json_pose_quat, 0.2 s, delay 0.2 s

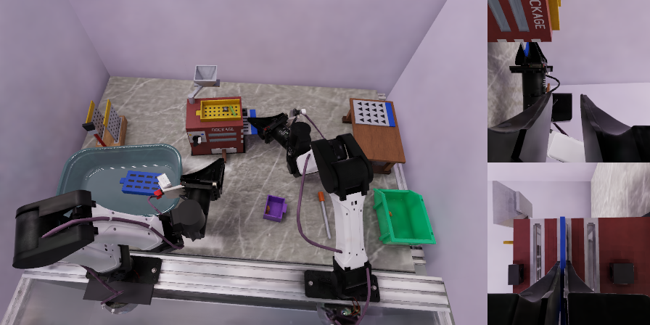R 487 -28 104, 72 70 -1, -1 0 -100, 4. L 257 55 191, 100 -1 0, 0 0 100, 26. Camera -104 -37 849, 49 3 -87, 7 -100 1
{"right": {"position": [0.487, -0.028, 0.104], "rotation": [0.649, -0.653, 0.279, -0.273], "gripper": 0.004}, "left": {"position": [0.257, 0.055, 0.191], "rotation": [0.503, 0.503, 0.497, 0.497], "gripper": 0.026}}

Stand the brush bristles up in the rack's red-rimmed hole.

{"right": {"position": [0.485, -0.010, 0.105], "rotation": [0.657, -0.655, 0.266, -0.262], "gripper": 0.000}, "left": {"rotation": [0.504, 0.503, 0.497, 0.497]}}
